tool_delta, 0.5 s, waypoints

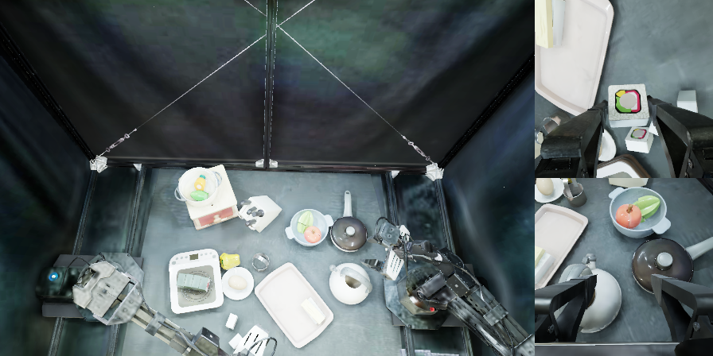R 305 1111 314, -66 70 27, 44 6 90, 59. L -5 1155 70, 34 90 28, -47 43 -77, 36. Camera 1247, 1 90 44, 100 -2 0

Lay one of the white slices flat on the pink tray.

R500500500 L489448529519528439464
